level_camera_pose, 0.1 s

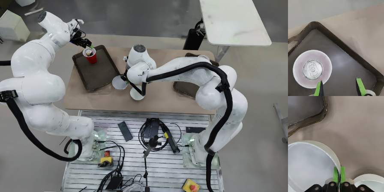R -102 971 586, -26 97 -4, 94 26 20, 4. L -380 847 799, 37 89 27, 91 -29 -30, 55. Camera 1062, 2 90 44, 100 -2 0
R475743397474597496594526520004 L405712450537589527591471470055

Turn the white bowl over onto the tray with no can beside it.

R477735398468595495593533519000 L407710447545584531587467464056
